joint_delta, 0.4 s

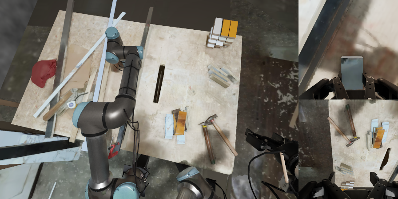R joints 45 -126 111 -95 -70 -40, 375 -269 422, 46 1 -89, 1 100 2, 87. L joints 96 -29 45 -108 -90 -19, 837 430 13, 3 1 -100, -42 91 0, 51. Camera 330 97 935, 22 10 -97, 14 -99 -7

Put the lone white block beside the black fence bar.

L500500501501500500514
